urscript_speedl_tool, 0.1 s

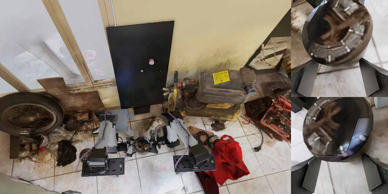R 44 1353 295, -91 42 -6, 10 35 93, 82. L -63 1350 294, 92 38 14, 3 28 -96, 81. Camera 1413, 1 89 46, 100 -1 0

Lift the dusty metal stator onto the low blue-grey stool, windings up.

speedl(in_tool([-0.011, 0.016, 0.012, -0.01, 0.03, 0.01]), a=5) # right
rq_move(32) # right
speedl(in_tool([-0.023, -0.006, -0.008, 0.01, -0.04, -0.01]), a=5) # left
rq_move(33) # left
